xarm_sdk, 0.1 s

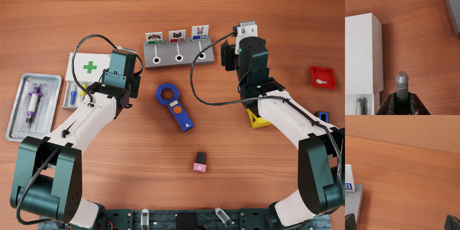R 488 -159 157, 89 -2 -45, 5 -99 14, 71. L 410 186 90, 60 12 -79, -10 -97 -22, 14. Camera 22 29 897, 32 1 -95, -1 -100 -1
right.set_servo_cartesian([487.5, -159.4, 157.2, 163.0, -61.9, 18.0])
right.set_gripper_position(634)
left.set_servo_cartesian([409.7, 185.6, 89.9, -164.4, -34.4, -14.9])
left.set_gripper_position(127)

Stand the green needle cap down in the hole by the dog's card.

right.set_servo_cartesian([487.6, -164.5, 168.2, 162.7, -62.7, 18.0])
right.set_gripper_position(641)
left.set_servo_cartesian([414.9, 164.4, 98.7, -159.7, -51.9, -15.3])
left.set_gripper_position(76)
